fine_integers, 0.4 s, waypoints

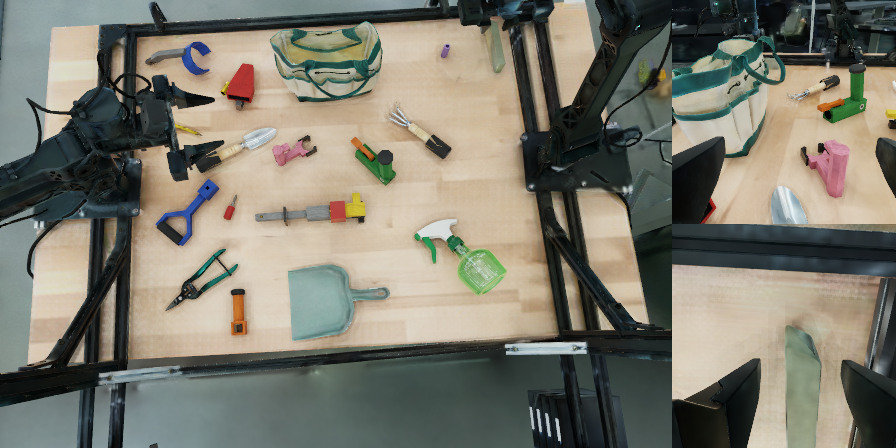R 308 -370 34, 1 0 -100, 6 -100 0, 44. L 72 218 150, 18 -97 -18, -98 -18 -4, 80. Camera -319 11 986, 22 -1 -98, -6 -100 -1
30818,-36992,3372,-31399,-874,-105,4391,7197,21842,14973,14724,-12729,12691,7980

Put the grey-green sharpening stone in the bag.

30758,-36984,2303,-31339,-875,-187,0,7196,21844,14951,14727,-12731,12688,7980
